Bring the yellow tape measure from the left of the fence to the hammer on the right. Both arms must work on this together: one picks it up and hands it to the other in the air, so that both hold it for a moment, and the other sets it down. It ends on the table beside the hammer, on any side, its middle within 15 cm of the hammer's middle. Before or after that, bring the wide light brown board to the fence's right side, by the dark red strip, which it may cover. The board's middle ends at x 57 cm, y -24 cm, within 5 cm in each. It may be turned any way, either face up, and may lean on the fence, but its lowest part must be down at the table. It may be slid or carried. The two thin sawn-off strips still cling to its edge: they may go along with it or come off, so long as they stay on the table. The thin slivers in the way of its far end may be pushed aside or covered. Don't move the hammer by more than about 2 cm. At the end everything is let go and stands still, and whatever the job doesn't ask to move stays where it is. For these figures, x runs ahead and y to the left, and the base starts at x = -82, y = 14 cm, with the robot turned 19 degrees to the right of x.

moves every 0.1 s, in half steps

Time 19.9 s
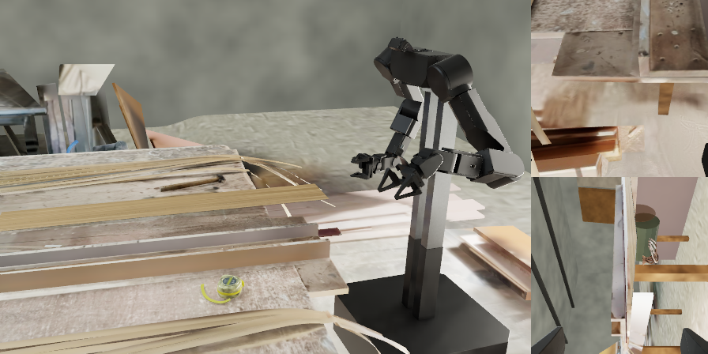C521 R597698805415501448501600500062e670639857 L592655623422554469472514595099e703645659

B517512495
B517512495
B517511495
B517511495
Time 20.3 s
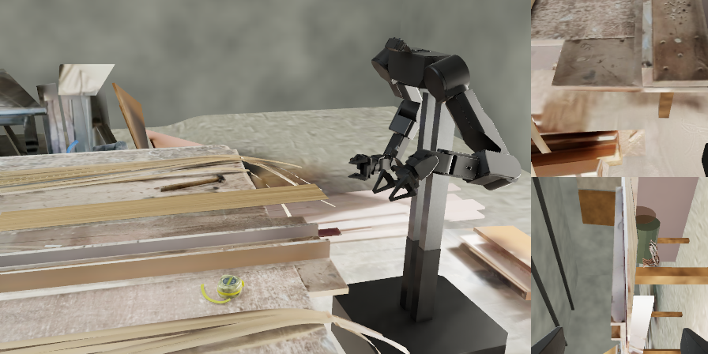C521 R594698802414501449501600500062e668639854 L587655620422554470473514595099e699645655

B517511495
B517512495
B517512495
B517512495
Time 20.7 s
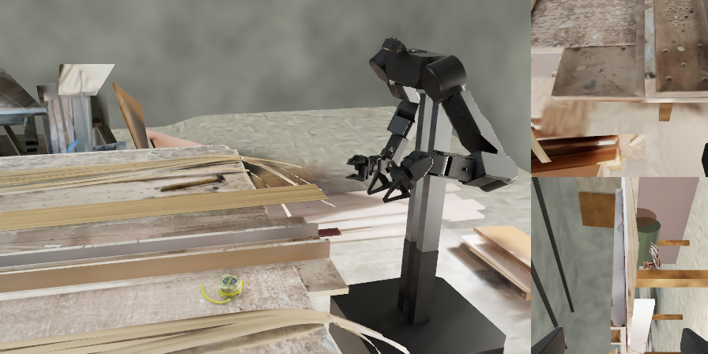C521 R591698799414501450501600500062e665639850 L583655617421554471474514596099e694645652

B517512495
B517512495
B517512495
B517512495
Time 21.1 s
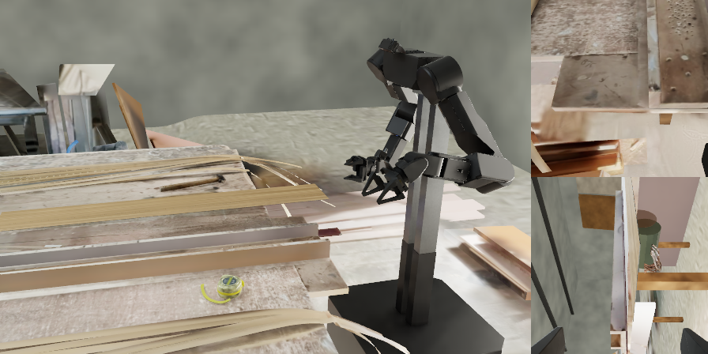C521 R588698797413501451501600500062e663639847 L578655615421554472475514596099e690645648

B517512495
B517511495
B517511495
B517511495
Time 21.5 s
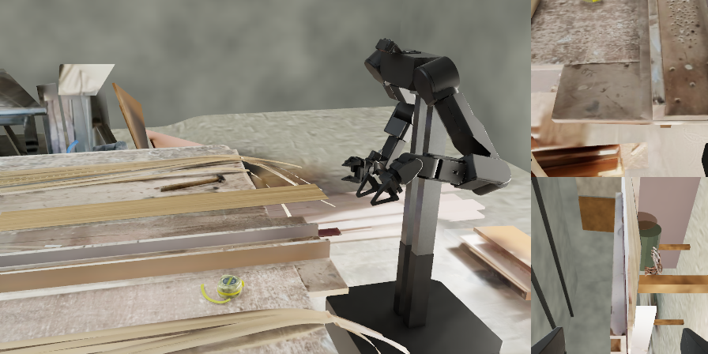C521 R586698794413501452501600500062e661639844 L573655612421554472476514596099e686645644

B517512495
B517512495
B517512495
B517512495
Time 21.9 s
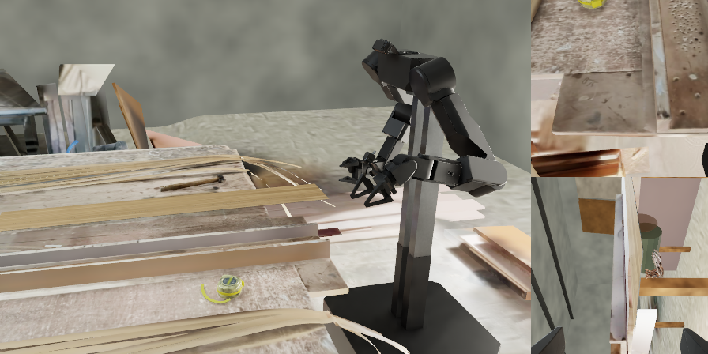C521 R582698791412501453501600500062e658639840 L568655610420554473477514596099e681645640

B517512495
B517512495
B517512495
B517512495
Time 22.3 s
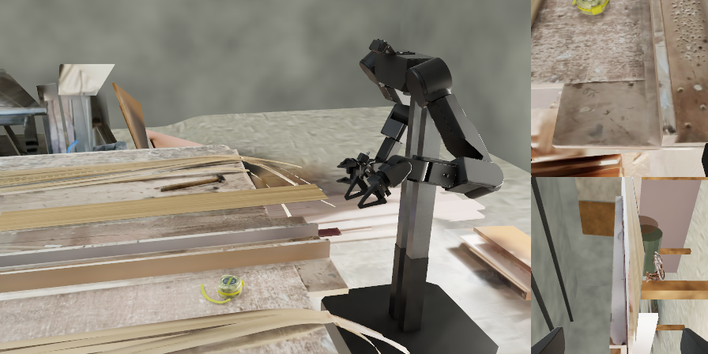C521 R579698789411501453501600500062e655639836 L563655607420554474478514597099e676645637

B517512495
B517511495
B517511495
B517511495
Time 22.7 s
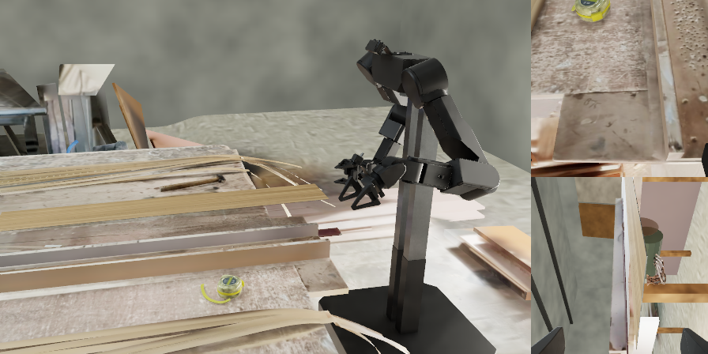C521 R576698786411501454501600500062e653639833 L558655605420554475479514597099e671645633

B517512495
B517512495
B517512495
B517512495
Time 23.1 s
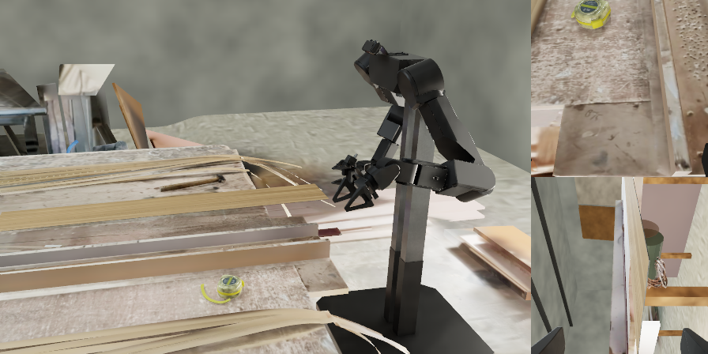C521 R573698783411501455501600500062e650639829 L553655602420554476480514597099e667645629

B517512495
B517512495
B517512495
B517512495
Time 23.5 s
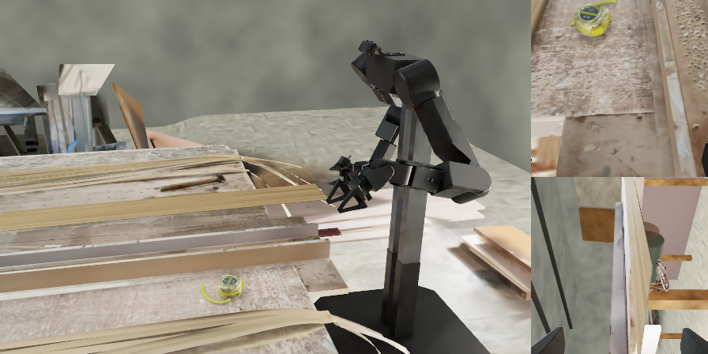C521 R570698781410501456501600500062e647639826 L548655600419554477481514597099e662645626

B517512495
B517512495
B517512495
B513509497
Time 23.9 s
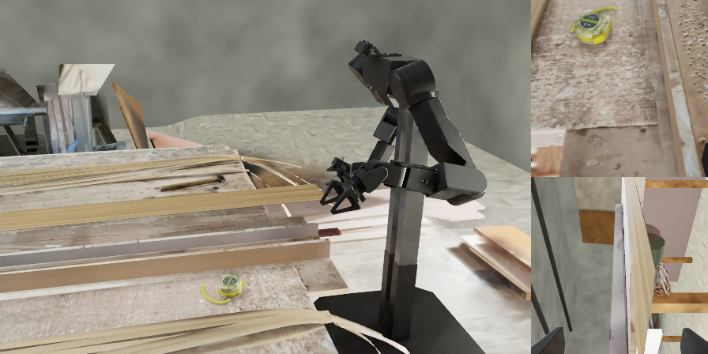C521 R567698778410501457501600500062e645639823 L543655597419554477482514597099e657645622

B508506498
B504504499
hold
hold
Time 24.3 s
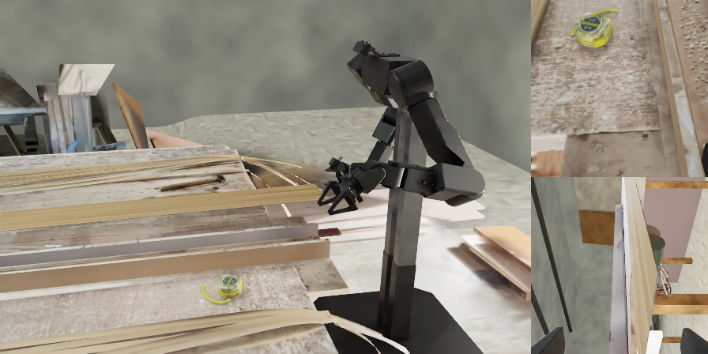C521 R566698777410501457501600500062e644639821 L541655597419554478482514597099e656645621

hold
R493504495500500500495
R483508491502500502495
R464518482502500502489
R444528473500502502492
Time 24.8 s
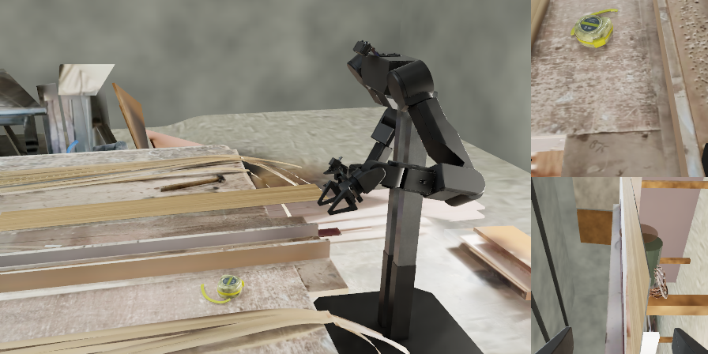C521 R562700776409501457500600501051e642642820 L541655597419554478483514597099e656645621

R434522467500502502489
R441520464500500500493
R448510471500500500491
R448506471500500502495
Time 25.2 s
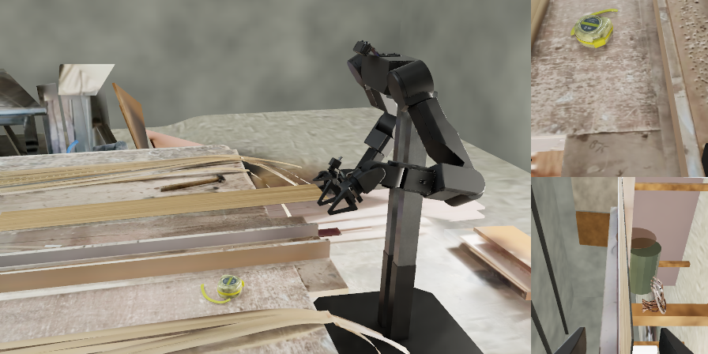C521 R551703770409501458501600501038e636648816 L541655597419554478483514597099e656645621

R454500474498498502493
R454502474
R467500480
R476498484
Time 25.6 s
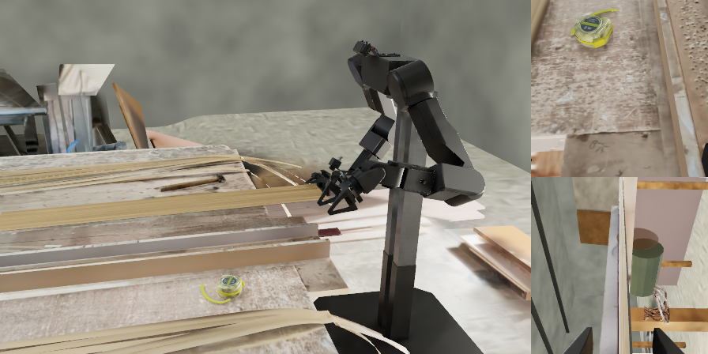C521 R544704767410501457500600501032e631651814 L541655597419554478483514597099e655645621

R489500490
R493498493
R495498493500500502469
R495498493500500502469
